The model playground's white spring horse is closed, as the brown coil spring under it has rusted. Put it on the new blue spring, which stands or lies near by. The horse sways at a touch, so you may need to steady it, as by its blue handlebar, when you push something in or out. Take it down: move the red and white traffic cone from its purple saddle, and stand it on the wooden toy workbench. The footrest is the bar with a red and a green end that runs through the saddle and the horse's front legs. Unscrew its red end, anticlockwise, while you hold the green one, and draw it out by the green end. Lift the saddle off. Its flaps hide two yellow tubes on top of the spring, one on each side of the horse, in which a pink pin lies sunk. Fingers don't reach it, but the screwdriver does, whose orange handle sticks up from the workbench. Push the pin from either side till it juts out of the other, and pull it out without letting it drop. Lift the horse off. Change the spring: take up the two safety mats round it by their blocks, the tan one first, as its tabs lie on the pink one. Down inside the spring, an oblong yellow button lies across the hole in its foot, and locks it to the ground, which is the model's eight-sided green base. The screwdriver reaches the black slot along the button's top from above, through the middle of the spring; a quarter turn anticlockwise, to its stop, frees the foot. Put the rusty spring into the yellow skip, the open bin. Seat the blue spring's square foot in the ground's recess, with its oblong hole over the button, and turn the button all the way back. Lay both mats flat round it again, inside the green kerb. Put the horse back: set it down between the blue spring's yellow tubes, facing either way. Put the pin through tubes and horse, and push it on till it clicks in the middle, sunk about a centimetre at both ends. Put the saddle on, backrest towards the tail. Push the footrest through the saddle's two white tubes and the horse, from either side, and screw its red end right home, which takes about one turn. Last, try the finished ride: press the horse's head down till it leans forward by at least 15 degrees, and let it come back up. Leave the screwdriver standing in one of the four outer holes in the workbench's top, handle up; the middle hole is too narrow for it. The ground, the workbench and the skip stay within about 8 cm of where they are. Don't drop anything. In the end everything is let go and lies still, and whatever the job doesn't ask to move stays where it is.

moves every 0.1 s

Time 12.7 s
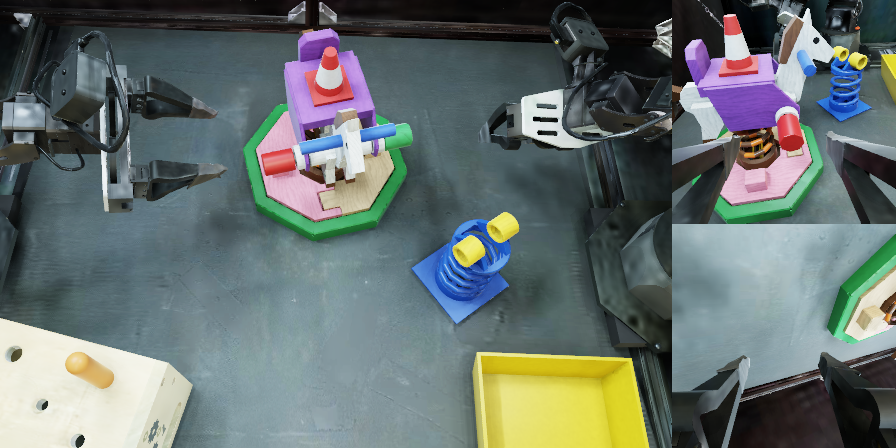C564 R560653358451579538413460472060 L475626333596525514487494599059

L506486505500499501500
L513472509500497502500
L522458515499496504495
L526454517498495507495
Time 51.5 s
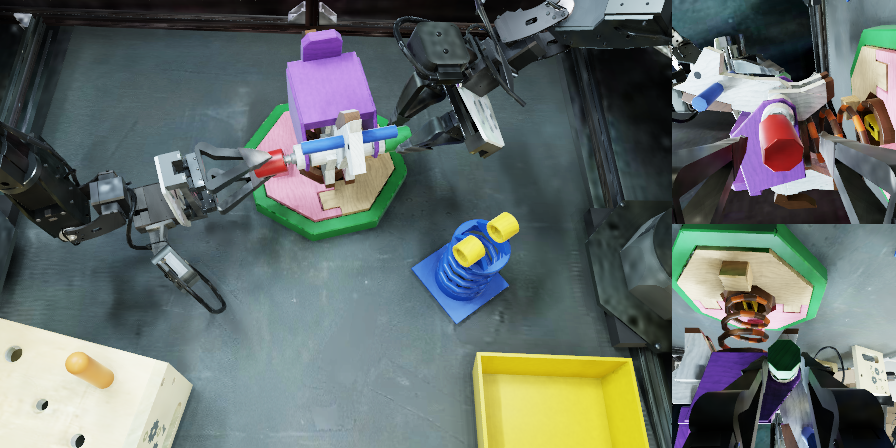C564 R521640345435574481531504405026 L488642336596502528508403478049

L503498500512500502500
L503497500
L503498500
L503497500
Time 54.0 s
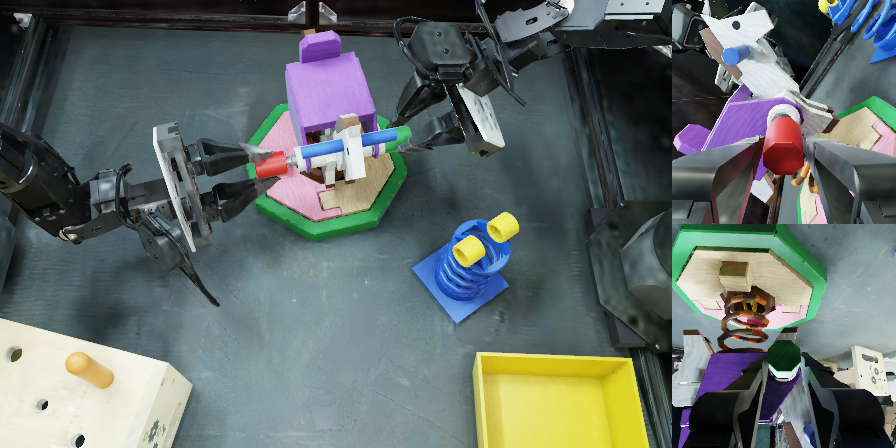C564 R521640345435574481532503405026 L489641335597501525489412546026

L498500500444501484490
L497499501444501485490
L497500500444501485490
L498499501444501484490
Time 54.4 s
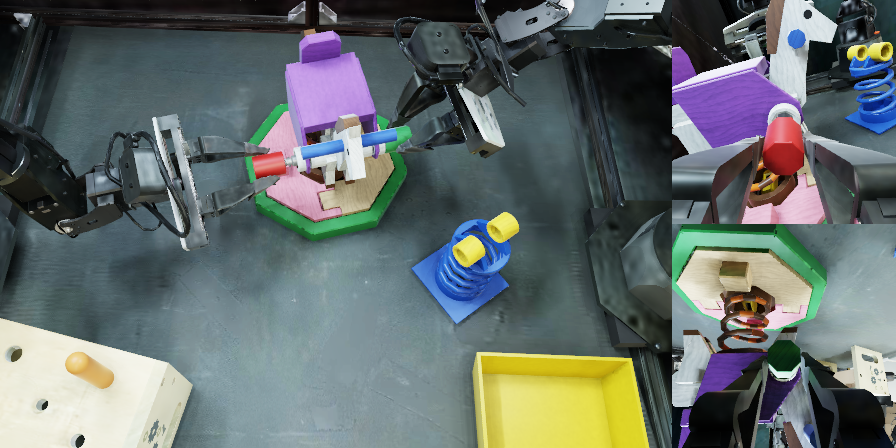C564 R522640345435574481532503405026 L488639334597500523478478595026

L498499500444501484490
L498499500445501485490
L498499500445501485490
L498500499445501484490
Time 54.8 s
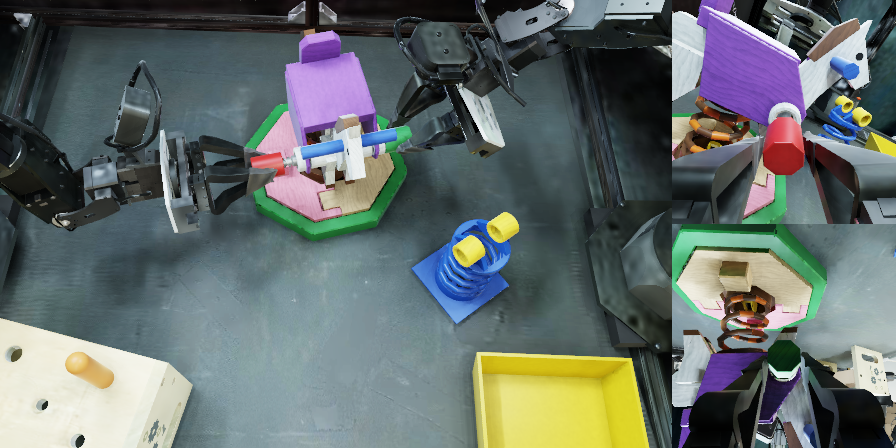C564 R521640345435574481532503405026 L488638335597498522482550585026

L498499500445501484490
L498499500446501484490
L498499499446502484490
L498500499446501484490
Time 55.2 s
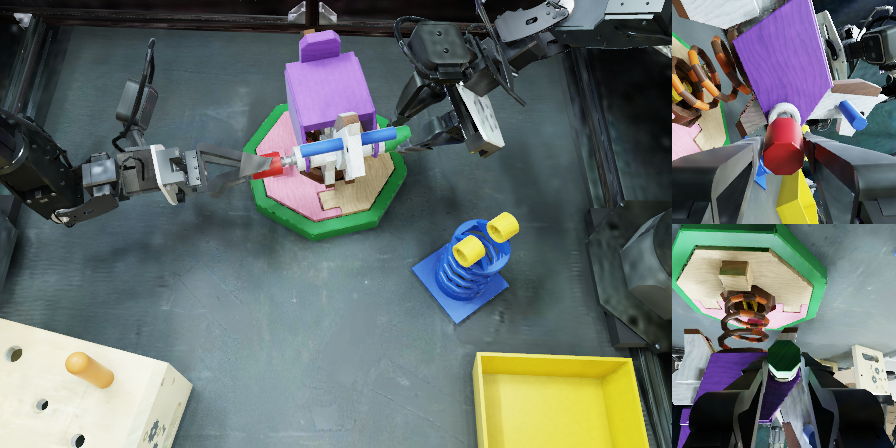C564 R521640345435573481531503405026 L487637336597495524498596529026

L498501499446501484490
L498500499446501484490
L497501499446502484490
L498500500446502484490
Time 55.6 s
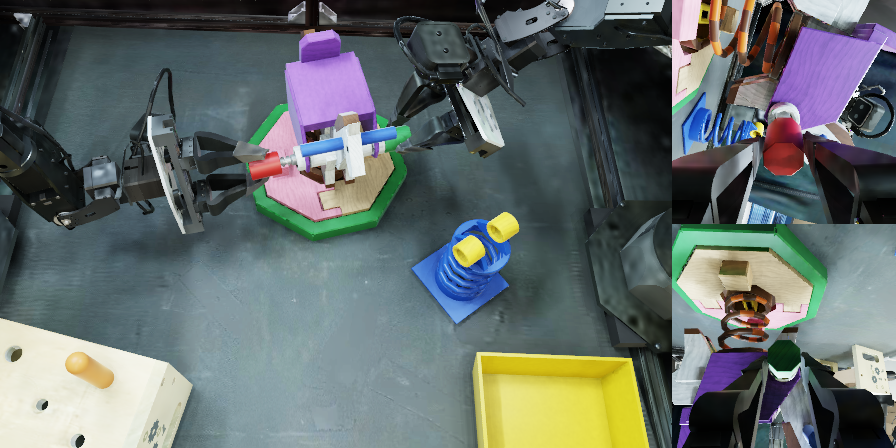C564 R521640345435573481531503405026 L486638337596494526517590459026

L498500500466501490490
L499500500487500496490
hold
hold
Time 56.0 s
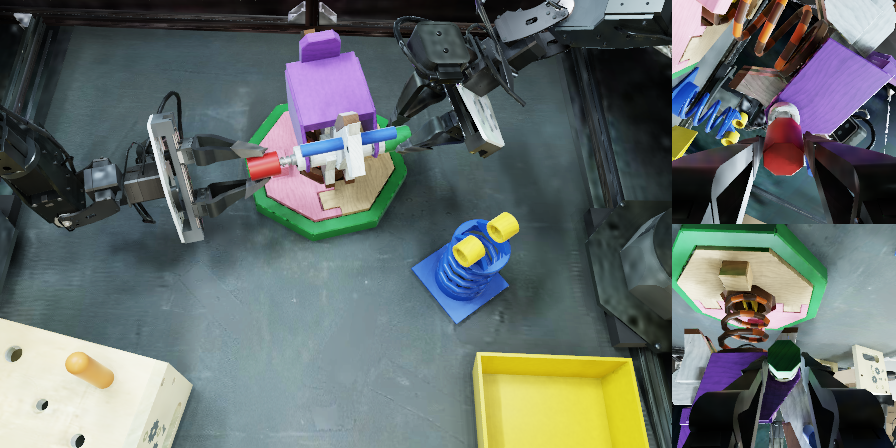C564 R521640345435574481531503405026 L486638337596493526521579442026

hold
L497499498
L495499495499501500490
L494498494
L493498494
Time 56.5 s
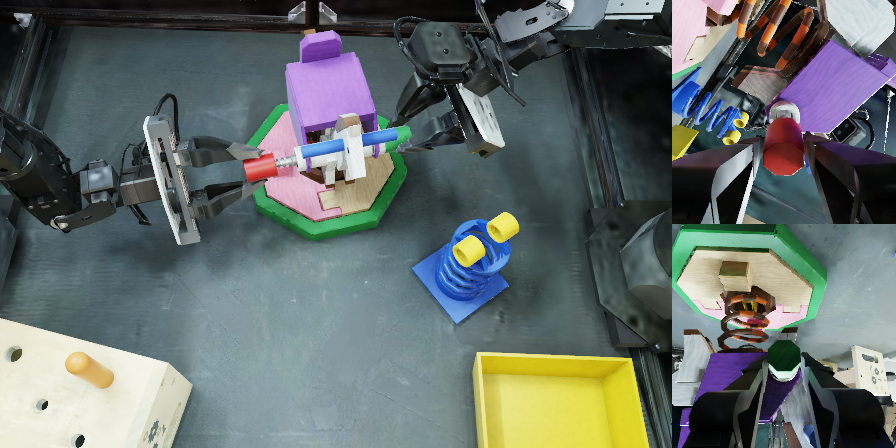C564 R521640345435574481532504405026 L485639337596494526521578442026

L493497494
L494498496
L493498496
L492498495
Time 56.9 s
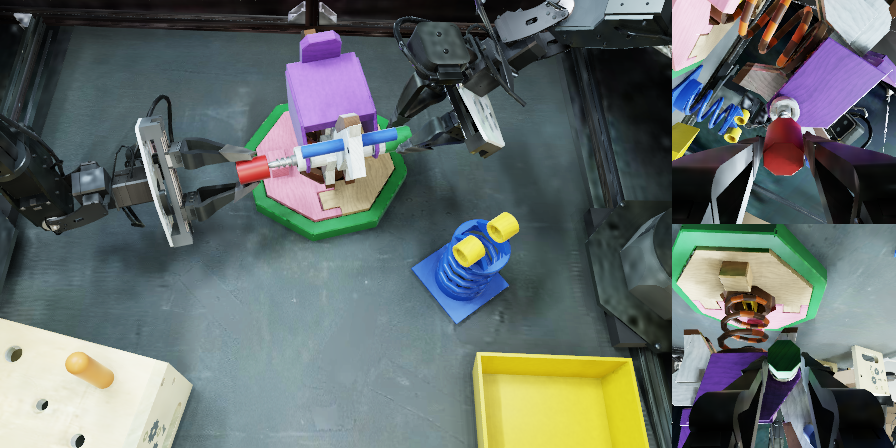C564 R521640345435574481532504405026 L483639336596494526521578441026

L494498496
L494498495
L493498495
L493498496
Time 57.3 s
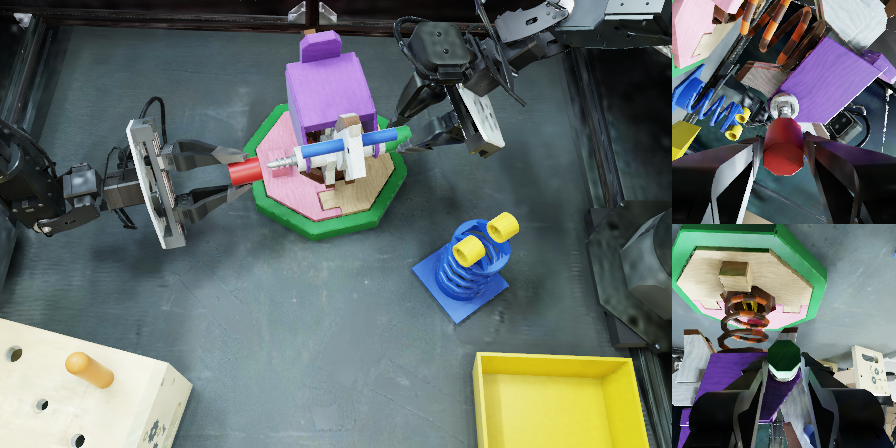C564 R521640345435574481532504405026 L481638335596494526521578441026

L496498497
L498498497
L499499500
L498500502
L498501502
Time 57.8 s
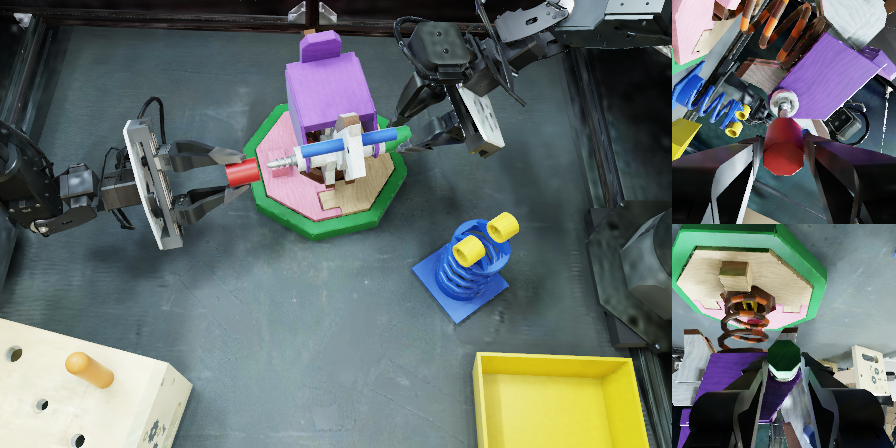C564 R521640345435574481531503405026 L480638335597493525521578441026

L498501503
L498502501
L498502501
L498502501
L498502501
L498502501
L498502501
L487502496500500504490
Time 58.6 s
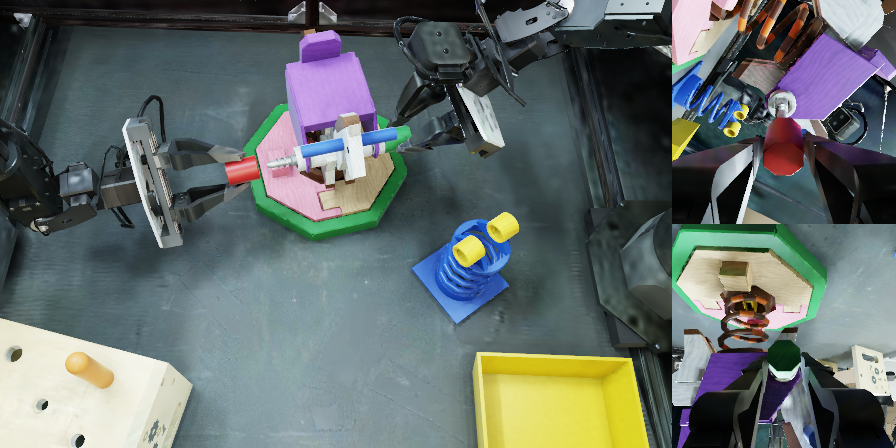C564 R521640345435574481531503405026 L480638335597493525521578441026

L477502490501501507490
L478503484502503513490
L484508479503506519490
L489513477504508522490
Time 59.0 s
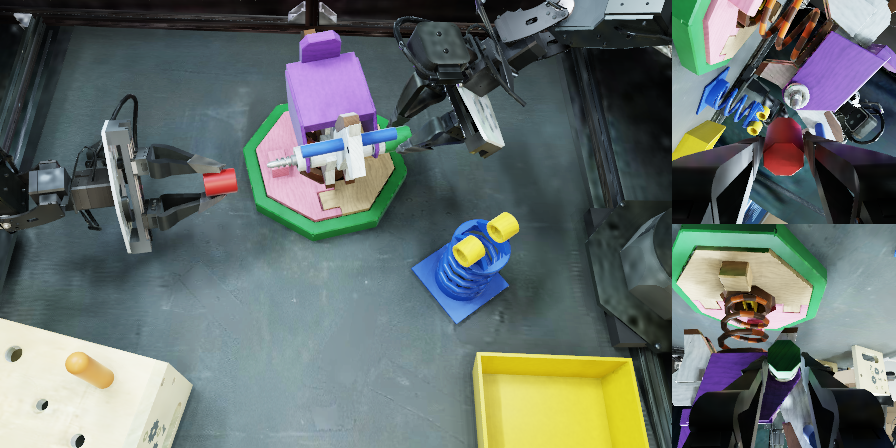C564 R521640345435574481531503405026 L474639331597508522506582443026

L492515478505509522490
L493516478506510522490
L494516478506511522490
L495514478506512522490
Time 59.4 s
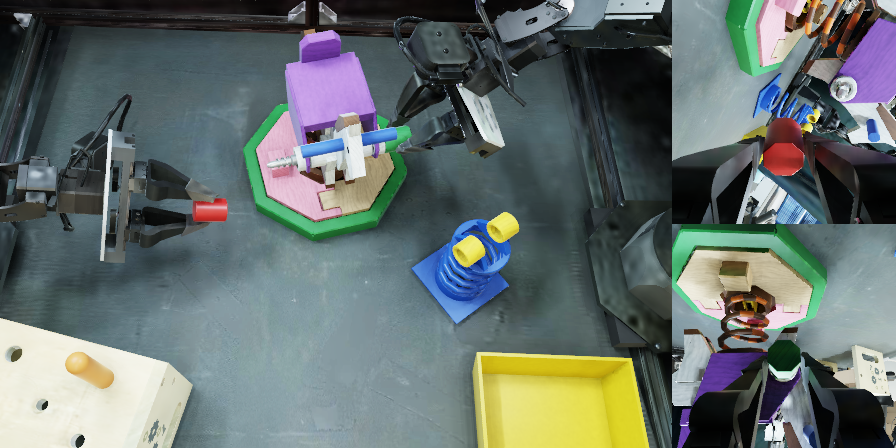C564 R521640345435574481531503405026 L471645324594532513478583449026

L496513479506512521490
L498511480506512520490
L499510481507512520490
L499509482507513520490
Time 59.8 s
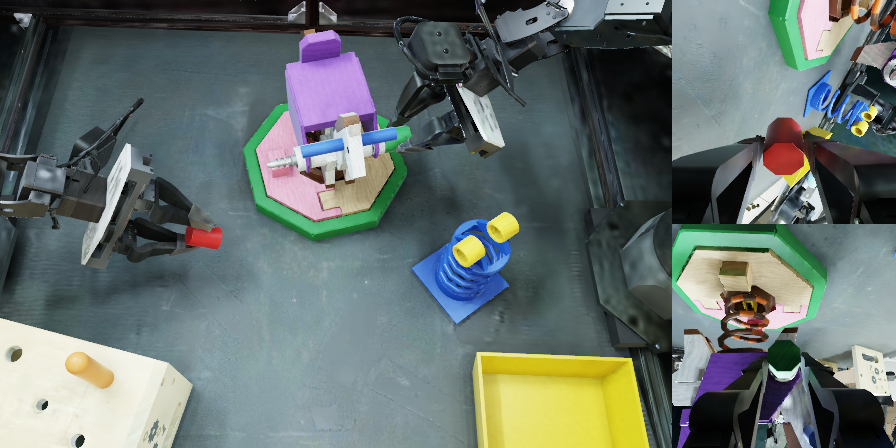C564 R521640345435574481531503405026 L469650317584554505452578460026

L498509482506513520490
L499508484506513520490
L499507485507513519490
L500506486506513519490
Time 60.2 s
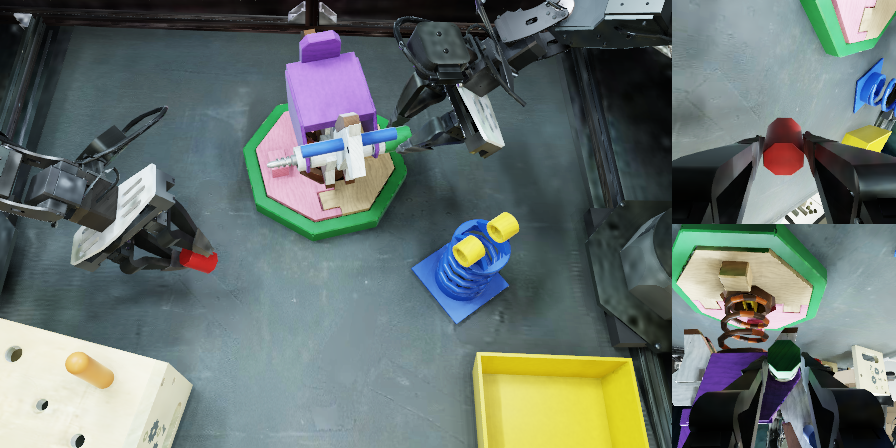C564 R521640345435574481531503405026 L468653312569572499430567475026

L499507486505513520490
L499506485502511520490
L499506485503512520490
L499506486504513520490
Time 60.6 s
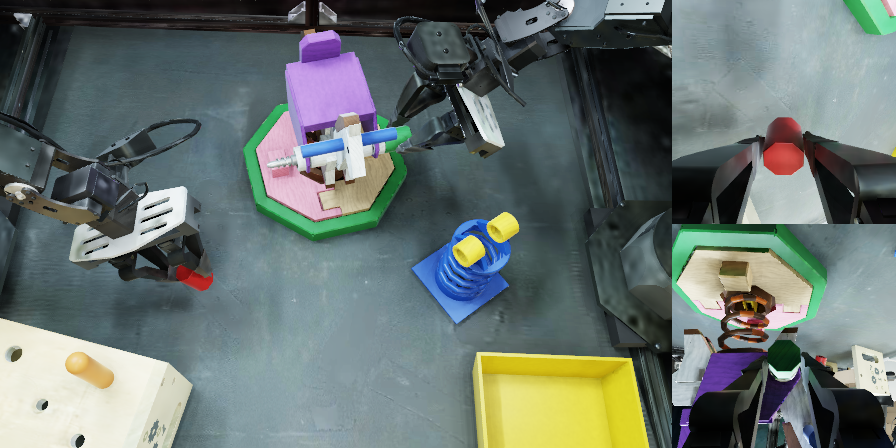C564 R521640345435574481531503405026 L467656308552585495415551486026

L500505486505513520490
L499505487505513520490
L499504488505512519490
L500502493504509513490
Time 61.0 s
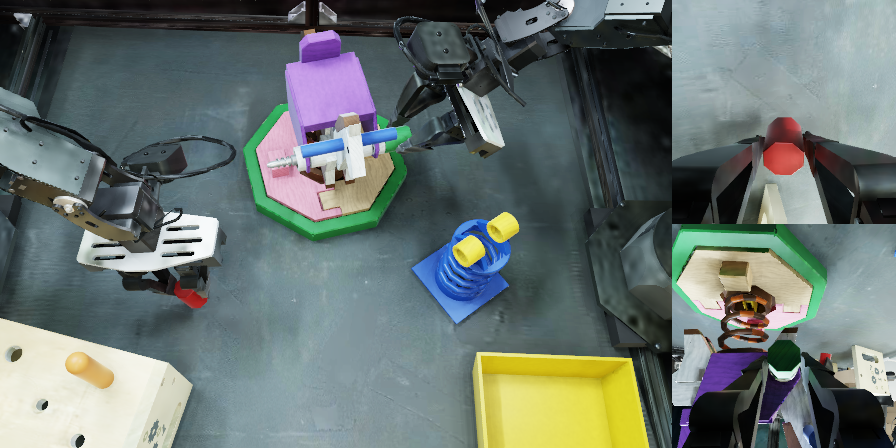C564 R521640345435574481531503405026 L466660303529596494404529501026

L501501494503508511490
L501501494503508511490
L500501494503508512490
L501501493503508512490
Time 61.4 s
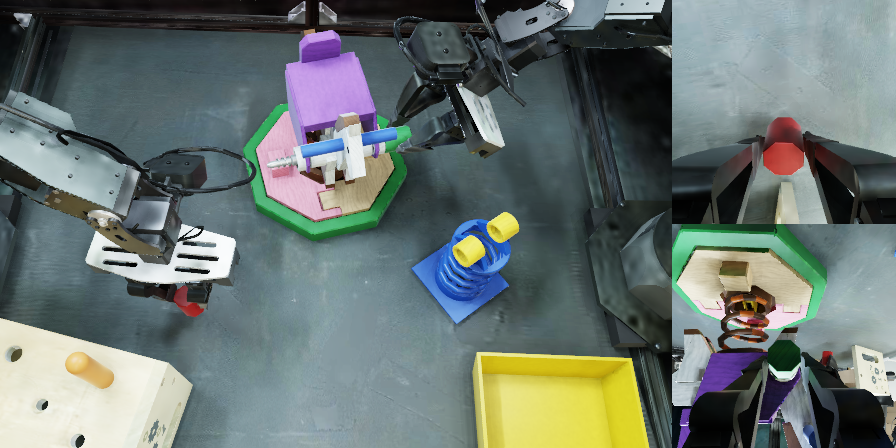C564 R521640345435574481531503405026 L465662301513599495401513511026

L500501494503508512490
L502499496502506508490
L503497498501503503490
L503496499
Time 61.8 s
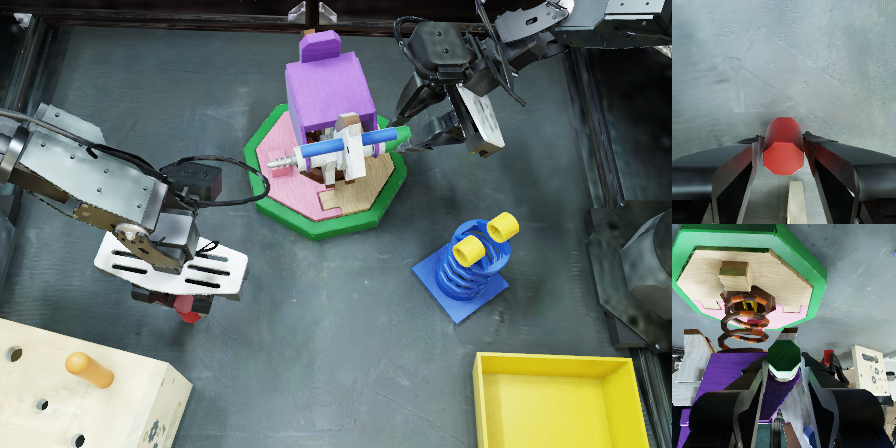C564 R521640345435574481531503405026 L464663299504600497401505516026

L503496500
L503496500
L503496500
L503496500
L503496500
L502497500
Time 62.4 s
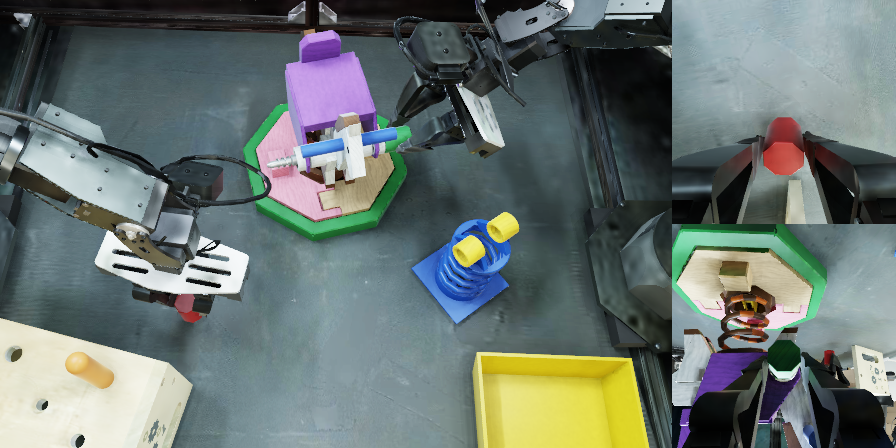C564 R521640345435574481531503405026 L465662299504600497401505516026

L501498500
L501499499
hold
L499501500501501501490
L497503500
L495504500501500502490
L493506501
